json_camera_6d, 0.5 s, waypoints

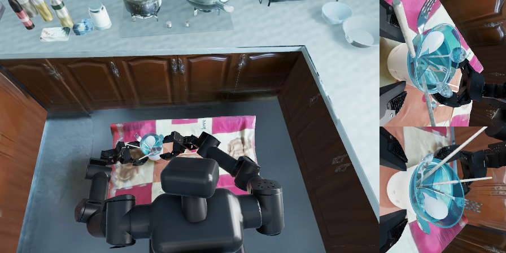R -174 134 1369, -85 20 49, 6 -88 47, 73. L -255 147 1361, 79 -9 60, 42 80 -43, 72. Camera 1336, -2 -47 -88
{"right": {"position": [-0.174, 0.134, 1.369], "rotation": [-0.527, -0.426, -0.735, 0.058, -0.881, 0.469], "gripper": 0.073}, "left": {"position": [-0.255, 0.147, 1.361], "rotation": [0.445, -0.592, -0.672, 0.416, 0.801, -0.430], "gripper": 0.072}}

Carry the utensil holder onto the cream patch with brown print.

{"right": {"position": [-0.184, 0.120, 1.332], "rotation": [-0.515, -0.421, -0.747, 0.040, -0.882, 0.470], "gripper": 0.067}, "left": {"position": [-0.247, 0.133, 1.331], "rotation": [0.438, -0.588, -0.680, 0.404, 0.804, -0.435], "gripper": 0.067}}
